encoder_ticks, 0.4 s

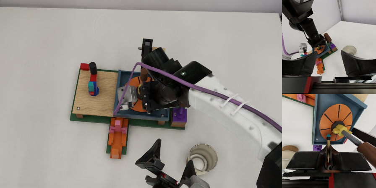R joints 38 105 87 -52 1 -64, 347 -79 113, 27 21 -94, 94 17 30, 9. L joints -90 96 46 53 -63 26, 160 -86 202, 89 -46 2, -41 -82 -40, 91. Camera -12 22 863, 44 -4 -90, -1 -100 4
2480,3246,3041,1461,2055,1318,9,1024,3143,2573,2647,1336,2345,91

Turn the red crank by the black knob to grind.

2480,3243,3044,1449,2060,1316,0,1024,3143,2573,2647,1336,2345,91
